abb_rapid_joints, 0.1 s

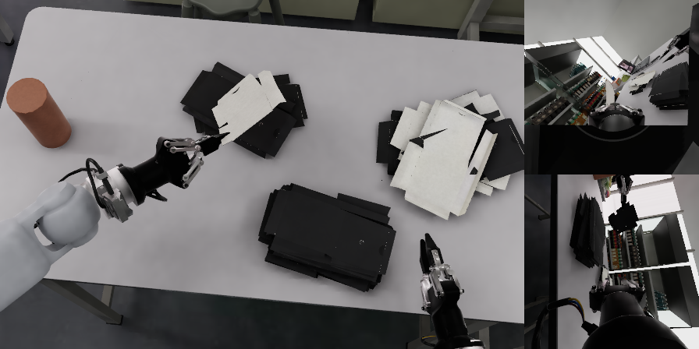R joints -101 33 30 111 -37 -1 19, 454 -296 88, 96 26 -13, 15 -7 99, 25. L joints 31 -34 24 -99 -13 -11 5, 573 67 165, 66 -74 -13, -60 -41 -68, 1. Camera 141 -54 1117, 36 5 -93, 14 -99 0
T_ROB_R: MoveAbsJ [-101.3,33.4,29.6,111.4,-37.0,-0.9,19.3], vmax, fine, tool0;
T_ROB_R: g_MoveTo 24.8;
T_ROB_L: MoveAbsJ [31.1,-34.1,23.9,-98.6,-12.8,-11.4,5.0], vmax, fine, tool0;
T_ROB_L: g_MoveTo 0.6;

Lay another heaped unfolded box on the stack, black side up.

T_ROB_R: MoveAbsJ [-94.3,33.2,26.9,104.1,-35.8,4.1,18.8], vmax, fine, tool0;
T_ROB_R: g_MoveTo 24.0;
T_ROB_L: MoveAbsJ [31.9,-34.0,23.1,-98.7,-19.1,-13.8,7.1], vmax, fine, tool0;
T_ROB_L: g_MoveTo 0.0;
